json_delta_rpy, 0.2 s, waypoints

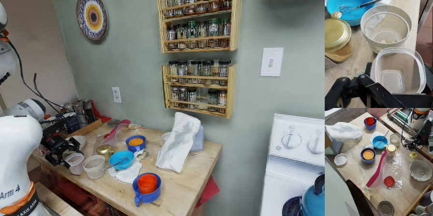R 251 108 64, 18 -71 -68, -98 -22 -3, 76. Camera -69 -608 546, 77 53 -37, 54 -84 -8

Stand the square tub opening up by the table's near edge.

{"arm": {"position": {"x": -0.6, "y": 0.5, "z": -1.4}, "rotation": {"roll": 0.1, "pitch": 0.3, "yaw": -0.4}, "grip": 0.42}}
